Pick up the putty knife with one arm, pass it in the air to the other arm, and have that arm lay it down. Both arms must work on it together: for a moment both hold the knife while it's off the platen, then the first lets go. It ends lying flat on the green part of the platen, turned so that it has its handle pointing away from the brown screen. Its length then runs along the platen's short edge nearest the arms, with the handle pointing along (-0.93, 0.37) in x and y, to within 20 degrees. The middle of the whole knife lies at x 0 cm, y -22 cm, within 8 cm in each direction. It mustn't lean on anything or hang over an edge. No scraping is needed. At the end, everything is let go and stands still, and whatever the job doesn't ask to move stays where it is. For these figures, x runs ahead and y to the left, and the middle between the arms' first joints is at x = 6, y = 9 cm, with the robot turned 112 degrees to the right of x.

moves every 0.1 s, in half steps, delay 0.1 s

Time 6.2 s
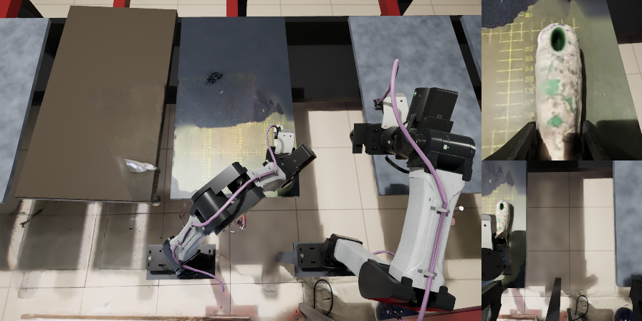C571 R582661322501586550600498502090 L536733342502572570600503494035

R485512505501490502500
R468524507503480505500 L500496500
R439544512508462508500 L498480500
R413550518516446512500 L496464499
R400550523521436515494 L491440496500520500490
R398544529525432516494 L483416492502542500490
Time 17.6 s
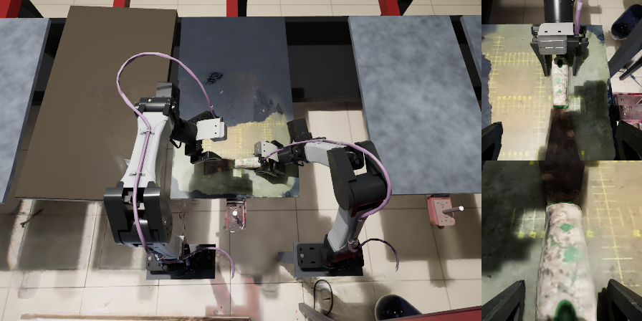C571 R514734328419559499499501600058 L488690327570571501502501400085

hold
hold
R516480500500500498514
R531458501500500498514
R550420504500500498522
R563384511506500501515
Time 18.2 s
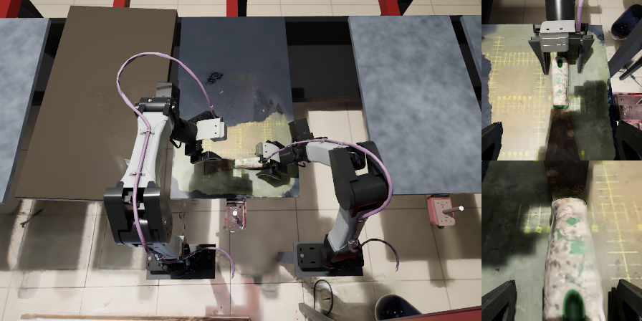C571 R518732326420560497499504600077 L488690327570571502502501400085

R563370513508498502512
R557380501503496503505
R534424486498494501500
R515460479494494501500
R505480481496496499500
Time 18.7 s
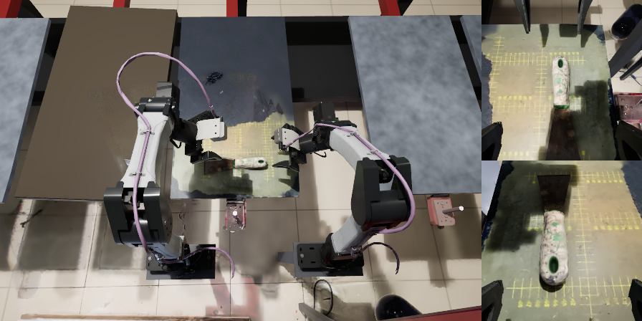C571 R528715330419559500500500600089 L488690327570571502502501400085

R500480490
R500480498
R500480502
R500482502
R499486504
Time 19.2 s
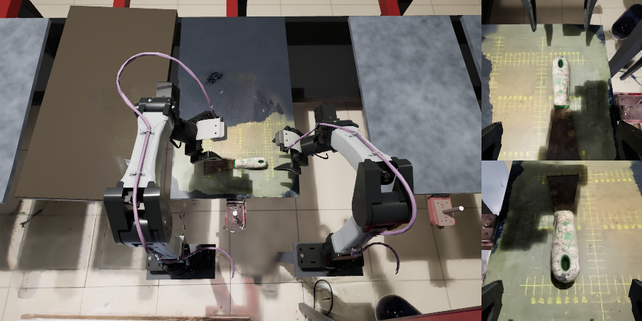C571 R528714328420559499499502600089 L488690327570571502502501400085

R499492506
R499496506
R499498504
hold
hold
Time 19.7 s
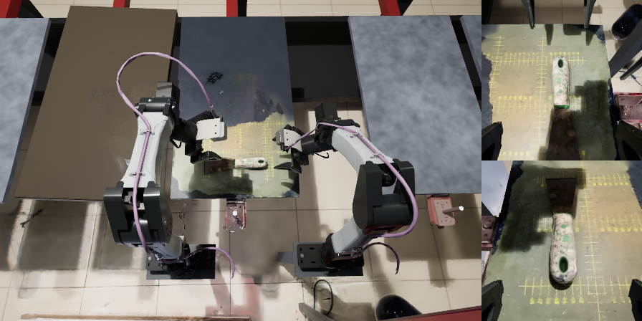C571 R528712328420559499499500600089 L488690327570571502502501400085

hold
hold
hold
hold
hold
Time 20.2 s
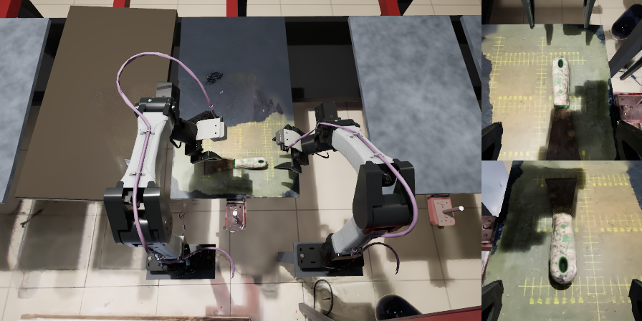C571 R528712328419559499499500600089 L488690327570571502502501400085

hold
hold
hold
hold
hold
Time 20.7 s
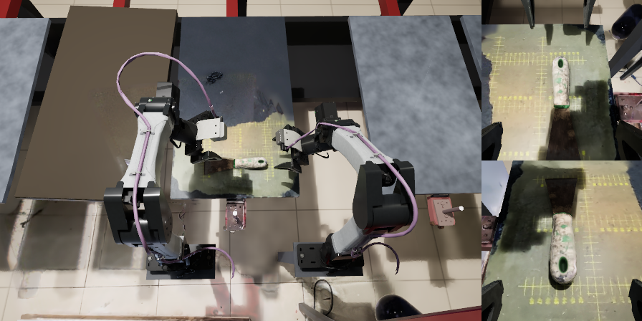C571 R528712328419559499499500600089 L488690327570571502502501400085

done
